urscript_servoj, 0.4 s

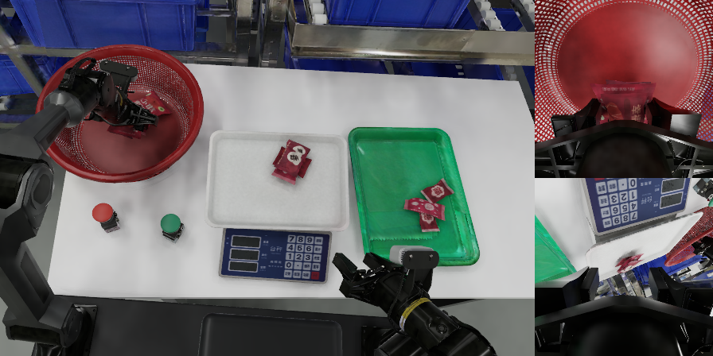R joints 38 20 -19 -3 44 39, 135 -204 191, 66 43 -62, -18 89 42, 56. L joints -5 113 -76 -1 41 6, 434 272 73, 30 -2 -95, 15 99 2, 57. Camera -26 4 857, 41 -6 -91, 7 -99 10
servoj([0.6575, 0.3449, -0.3320, -0.0607, 0.7603, 0.6832]) # right
rq_move(89) # right
servoj([-0.0940, 1.9743, -1.3306, -0.0106, 0.7219, 0.1075]) # left
rq_move(85) # left

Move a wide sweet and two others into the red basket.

rq_move(86) # right
servoj([-0.0920, 2.0295, -1.2943, -0.0413, 0.6524, 0.1150]) # left
rq_move(206) # left
